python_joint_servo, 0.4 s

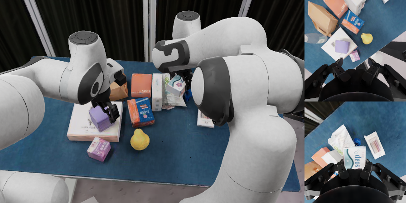R joints -2 21 17 -117 -9 137 6, 577 -104 138, 0 0 -100, -50 -86 0, 61. L joints 4 -30 -23 -159 -15 129 -16, 337 138 226, 0 0 -100, -58 -81 1, 85. Camera -150 -105 1007, 58 9 -81, 15 -99 -1
right.servo_j([-0.042, 0.367, 0.300, -2.040, -0.159, 2.385, 0.100])
right.gripper.move(0.061)
left.servo_j([0.061, -0.532, -0.404, -2.768, -0.263, 2.252, -0.281])
left.gripper.move(0.085)

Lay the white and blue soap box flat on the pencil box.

right.servo_j([-0.159, 0.307, 0.317, -2.139, -0.141, 2.428, -0.237])
right.gripper.move(0.040)
left.servo_j([0.101, -0.412, -0.554, -2.744, -0.308, 2.359, -0.641])
